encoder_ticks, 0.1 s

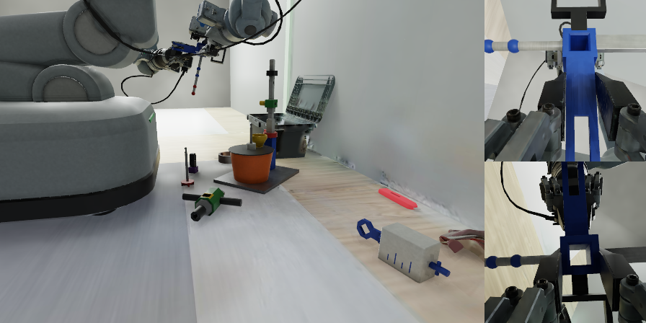R joints 20 42 -102 114 -31 30 25, 197 74 416, -28 94 -17, 26 25 93, 28. L joints 90 -9 27 -116 -125 7 63, 170 111 414, 51 -86 9, 26 25 93, 22. Camera 107 -903 331, 21 94 -27, 98 -22 0
2273,2526,884,3341,1690,2393,2334,28,3072,1951,2351,730,631,2126,2767,22

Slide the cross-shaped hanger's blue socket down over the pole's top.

2273,2526,884,3341,1690,2393,2334,0,3072,1951,2351,730,631,2126,2768,46
